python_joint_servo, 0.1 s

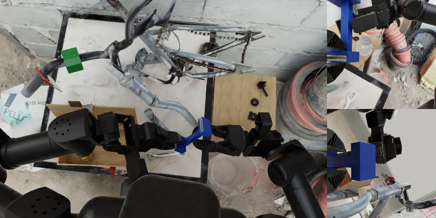R joints 19 -45 3 -125 -56 23 65, 257 -77 237, -3 99 12, 88 8 -47, 31. L joints -35 63 -57 -146 -14 3 -49, 239 -18 211, 2 -76 -65, -43 58 -70, 19. Camera 155 13 1051, 22 2 -98, 9 -100 0
right.servo_j([0.337, -0.780, 0.054, -2.183, -0.984, 0.408, 1.136])
right.gripper.move(0.031)
left.servo_j([-0.615, 1.102, -0.993, -2.547, -0.248, 0.058, -0.861])
left.gripper.move(0.019)

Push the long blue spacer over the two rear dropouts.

right.gripper.move(0.000)
left.gripper.move(0.000)
